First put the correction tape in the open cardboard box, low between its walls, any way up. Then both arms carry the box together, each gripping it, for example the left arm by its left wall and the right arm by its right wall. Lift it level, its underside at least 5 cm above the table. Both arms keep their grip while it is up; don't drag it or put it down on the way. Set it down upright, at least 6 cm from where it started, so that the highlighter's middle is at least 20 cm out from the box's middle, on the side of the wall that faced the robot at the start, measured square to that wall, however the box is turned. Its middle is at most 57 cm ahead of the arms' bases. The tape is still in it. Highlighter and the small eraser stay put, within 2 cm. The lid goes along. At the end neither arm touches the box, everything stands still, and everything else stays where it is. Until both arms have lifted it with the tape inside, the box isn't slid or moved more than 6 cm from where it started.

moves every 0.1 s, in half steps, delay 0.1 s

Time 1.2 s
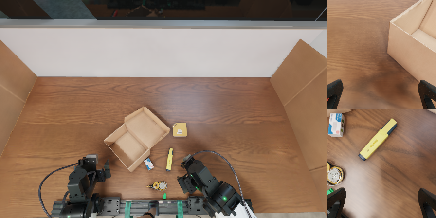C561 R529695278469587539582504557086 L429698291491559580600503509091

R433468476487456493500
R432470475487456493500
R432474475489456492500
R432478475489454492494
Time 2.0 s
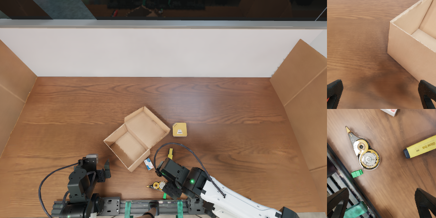C561 R513697268480598506551506586079 L429698291491559580600503509091

R449514486494456492500
R455506492497466497500
R459504499500472503500
R463502503501478507500
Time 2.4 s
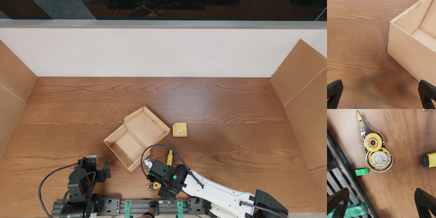C561 R509703265490599496536507593078 L429698291491559580600503509091

R466502503501482507500
R470502502500484506500
R473502499501486504500
R475502500501486504500
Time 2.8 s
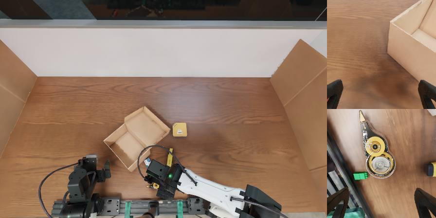C561 R508706265492600495530507595078 L429698291491559580600503509091

R473504502501486504500
R476504502501488504500
R476498502501490507500
R479492502501492507500
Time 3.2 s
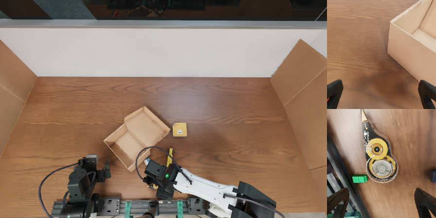C561 R507708265494600494526507596078 L429698291491559580600503509091

R480490503501494507500
R480490503501494507500
R482490502501494507500
R482492502501494507500
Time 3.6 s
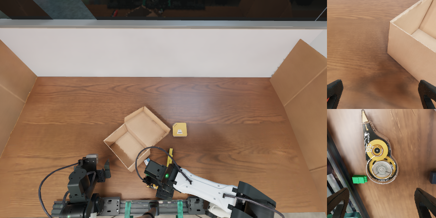C561 R507708265494600494525507597078 L429698291491559580600503509091

R482492502501496507500
R484492502500498506500
R487492501
R490494501
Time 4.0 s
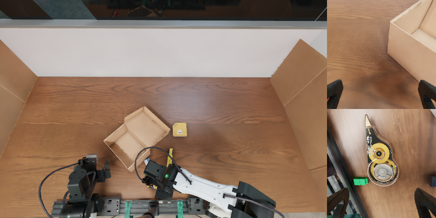C561 R505707265492600494523507597078 L429698291491559580600503509091

R496498501
hold
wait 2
R493514501500500500490
R490526501500502500490
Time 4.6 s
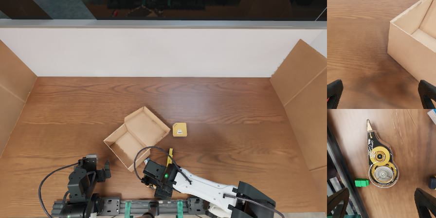C561 R504707265491599494523508597076 L429698291491559580600503509091

R493534499500502497495
R500532494499504496500
R507532493499506493500
R513530493499506493500
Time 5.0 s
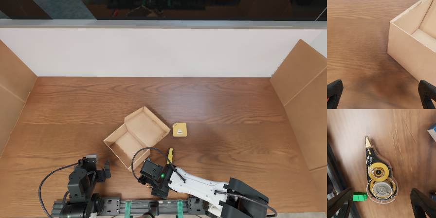C561 R499710266488599496522507597069 L429698291491559580600503509091

R517532491497506492500
R520532491497506492500
R523534491497506492500
R524530490497506492500
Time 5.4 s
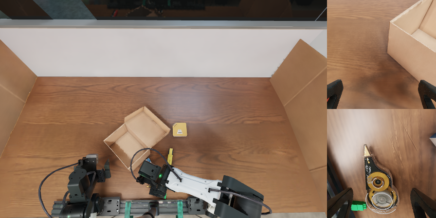C561 R497713267487599496522507597069 L429698291491559580600503509091

R527524490499506490500
R527520490499504490500
R525518491497504492500
R527518493497504492500
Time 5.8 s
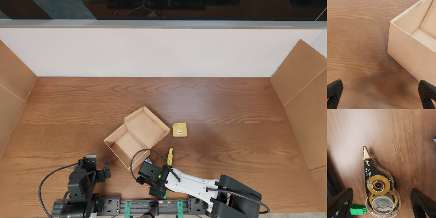C561 R497714266487599496523507597069 L429698291491559580600503509091

R527518493497504492500
R521514496499504493500
R513508499
R507504501
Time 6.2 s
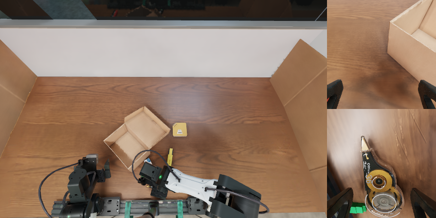C561 R500716265490599494524508597069 L429698291491559580600503509091

R504502501
hold
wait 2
R504502501500500500491
R507504501500500500491
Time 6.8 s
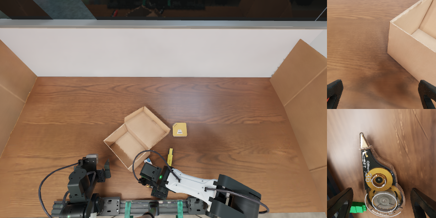C561 R500716265490599494525508597069 L429698291491559580600503509091

R504502501500500500460
R500500503501500501460
R497498503501500501460
R499498501501500501460
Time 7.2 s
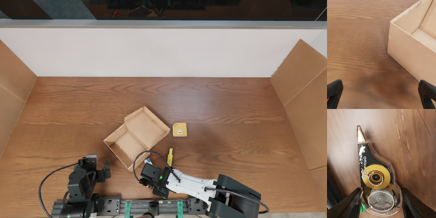C561 R501717265491599494525508597047 L429698291491559580600503509091

R499498501501500501460
R489474511
R479450519
R459408533
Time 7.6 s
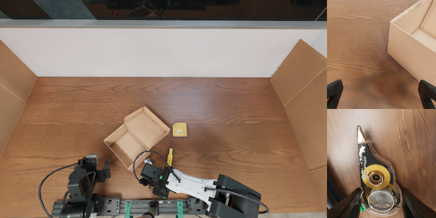C561 R502716264493600493525508596047 L429698291491559580600503509091

R438376548504502510490
R431360556509510514490
R437358556510518513490
R440360556511524508490
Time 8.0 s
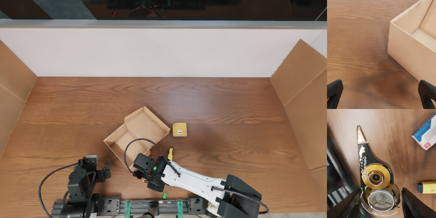C561 R496700270494600493529508595047 L429698291491559580600503509091

R440364561510530507490
R434382570509532506490
R431398575509532503490
R431426575507530501490
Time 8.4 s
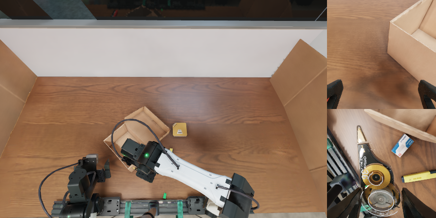C561 R487679279493600498541505591047 L429698291491559580600503509091

R433446571507526501490
R445462561506522503490
R445476561506522503490
R444486565504522501490
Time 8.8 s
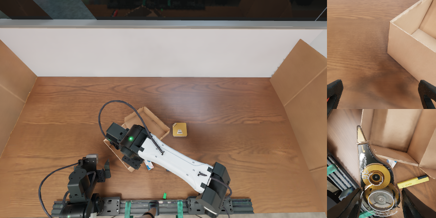C561 R477672290494600501553502585047 L429698291491559580600503509091

R442494567506522500490
R448514561504522499490
R456524553506520500490
R465524544504518501490
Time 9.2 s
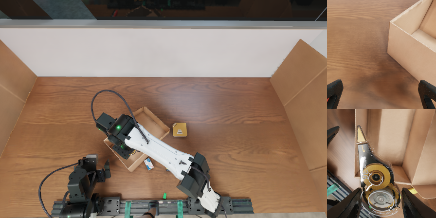C561 R467674299495600504561500579047 L429698291491559580600503509091

R479512530503514500490
R485510524503510503490
R489512517504508504490
R490516516504506504490
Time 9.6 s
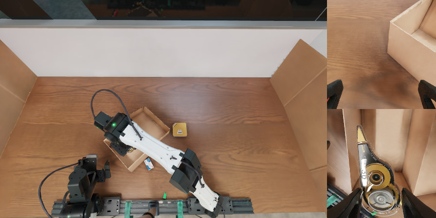C561 R464679303496600504566499575047 L429698291491559580600503509091

R500522508501506499490
R503518506500506497490
R501516507
R500518508
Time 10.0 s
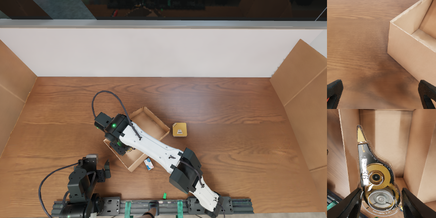C561 R463682304495600505567499574047 L429698291491559580600503509091

R501522507501504499490
R501522507
R504514504
R503504506
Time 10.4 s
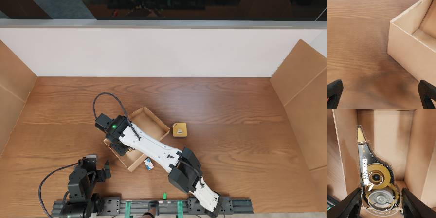C561 R463685305495600506568499573047 L429698291491559580600503509091

R503502506
R501502504
R501502504
R501502504
R501500504
R501500504
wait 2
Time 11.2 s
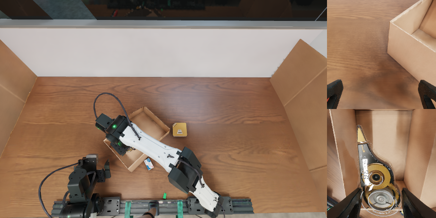C561 R463685305496600506569498573047 L429698291491559580600503509091

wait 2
R501530499500502500490
R501558499
R511562494
R513562493497502497490
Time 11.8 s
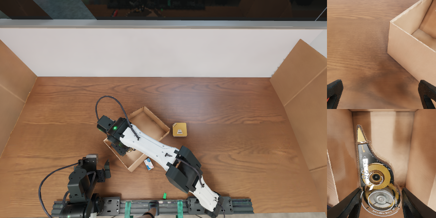C561 R463692306496600506569498572047 L429698291491559580600503509091

R507560496
R508562494
R510552493
R508544494
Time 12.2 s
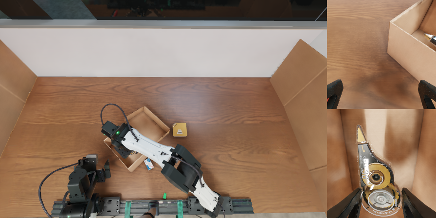C561 R463703306495600507570498572047 L429698291491559580600503509091

R506542494
R506542494
R507538493
R508532494
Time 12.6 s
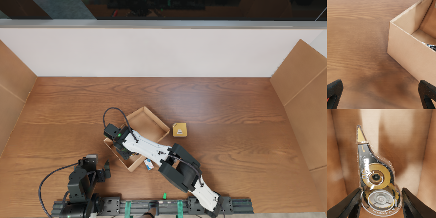C561 R463708306495600507570499572047 L429698291491559580600503509091

R506526494
R506524494
R506526494
R507526493
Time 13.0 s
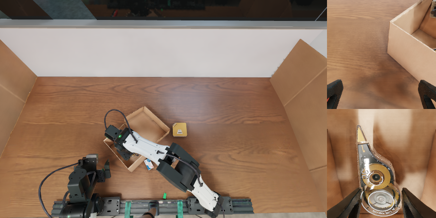C561 R463712306495600507570499571047 L429698291491559580600503509091

R507522493
R506516494
R506510494
R504508496
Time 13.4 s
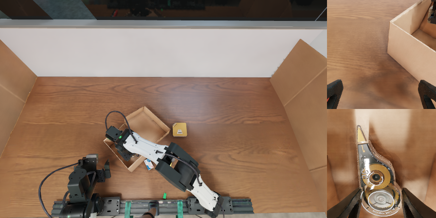C561 R464714305496600506570498571047 L429698291491559580600503509091

R504506496
R504506496
R504506496
R503504497
hold
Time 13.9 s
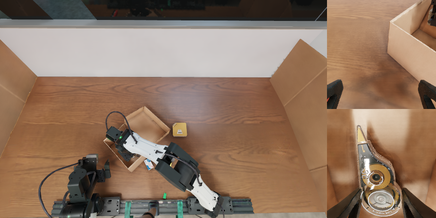C561 R464715305496600506570498571047 L429698291491559580600503509091

hold
hold
R499500499500502500514
R499500499500502500513
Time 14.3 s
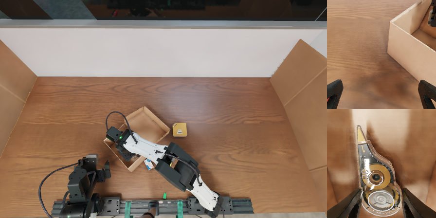C561 R464715305496600506570498571047 L429698291491559580600503509091

R499500499500502500512
hold
hold
hold
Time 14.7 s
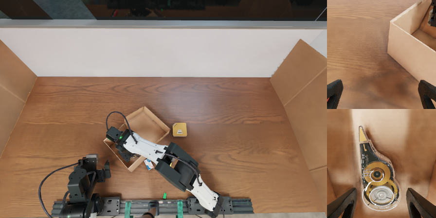C561 R464715305496600506571498571059 L429698291491559580600503509091

R497470500
R494440503
R489440506
R477420511506500508500
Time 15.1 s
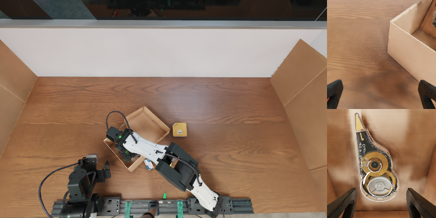C561 R466713304500600504571497571059 L429698291491559580600503509091

R486404506506500508500
R487386504507502510500
R483400509509502511500
R482404510513516515500
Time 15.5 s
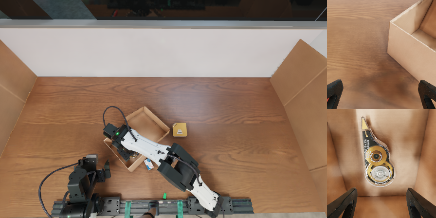C561 R466706304502600502571497570059 L429698291491559580600503509091

R486408509514532517500
R493408504516544515500 L501480501497504500500
R493404504517550517500 L501460501494508500500
R493406501518552515500 L506436508492516500500
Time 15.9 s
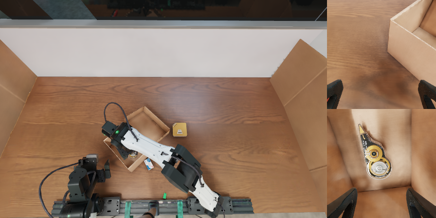C561 R466701304501600504579496561059 L429698290491560579600503509091

R494408497518552515500 L513414518493528501500
R497412494518554513505 L521416530490536501495
R500414492518554513505 L527420538490542501495
R504418490520554514500 L531430548489544503494
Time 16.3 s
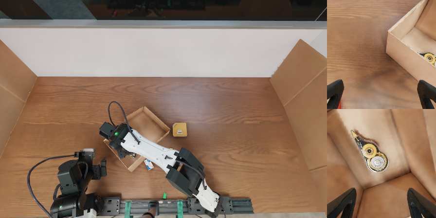C561 R468694303503600509593494536062 L428689292498570572600503500088

R507420490521556513500 L531436554490542504500
R515428484520556511500 L533450558490540504495
R520440483520556508500 L534458562490540504500
R524452479520556508505 L534468565489540506495
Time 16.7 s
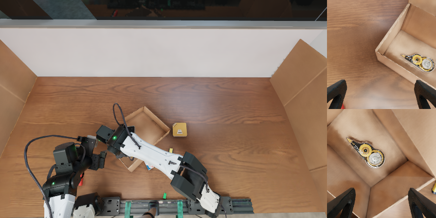C561 R469689301505599514599494512063 L431682299508576564599503484082

R530464476517556506505 L534472568490540507500
R531476477517556503500 L534484568490538507495
R528482480517556503500 L534486568490538507500
R524488484517556503500 L533500563489538509495
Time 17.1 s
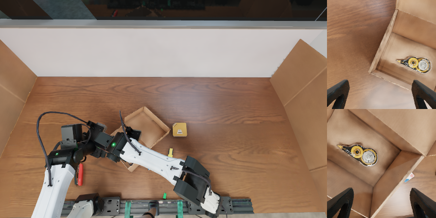C561 R473688296510598519598493482068 L436682310517585550593502464075

R521492487517556503500 L532508562490538510500
R518498490517556503500 L526522554490538510500
R518506493516556498500 L523530548490538510500
R516512493514552497500 L519540538492536511500
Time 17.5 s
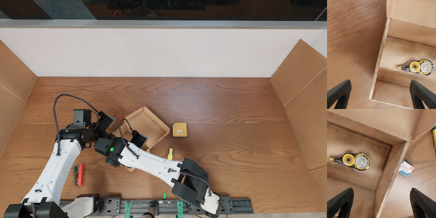C561 R475689294515597521589495455068 L440687319521590537586502448071

R513520496511548494500 L516540532494534511500
R508518497511538494500 L510532527499528510500
R504520499510528496500 L507522527504520507500
R500516500510518499500 L504514524507514504500
